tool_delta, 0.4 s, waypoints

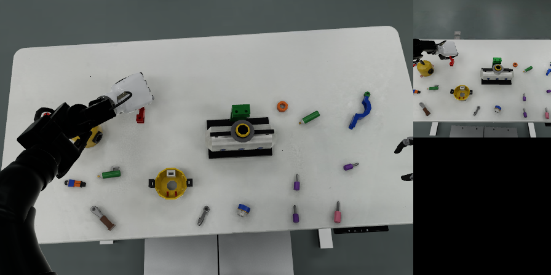R 400 739 175, -72 69 -7, -13 -4 99, 46, tips -42 118 190, -43 181 205, -49 122 151, -69 128 142, -89 134 133. L -190 911 383, -7 99 15, 89 -1 46, 9, tips 37 105 197, 40 151 209, 44 111 155, 65 115 148, 87 119 142. Camera 959, 0 95 30, 100 0 0

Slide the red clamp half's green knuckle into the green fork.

R500500500500500500505t500500500i500500500 L401574437492502551491i500500500
